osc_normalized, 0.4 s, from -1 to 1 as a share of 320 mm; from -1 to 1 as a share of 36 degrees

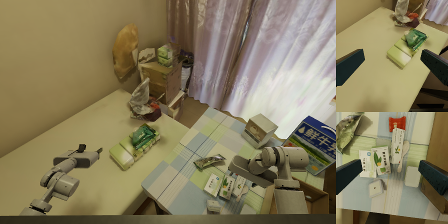R 367 -352 186, 18 -11 -98, -53 -85 0, 94. L 530 417 188, 76 1 -65, -2 -100 -4, 94. Base. Camera 57 -2 949, 71 0 -71, 0 -100 0

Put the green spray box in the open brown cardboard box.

[0.000, 0.000, 0.000, 0.000, 0.000, 0.000, -1.00, 0.000, 0.000, 0.000, 0.000, 0.000, 0.000, -1.00, 0.060, -0.016, 0.049]
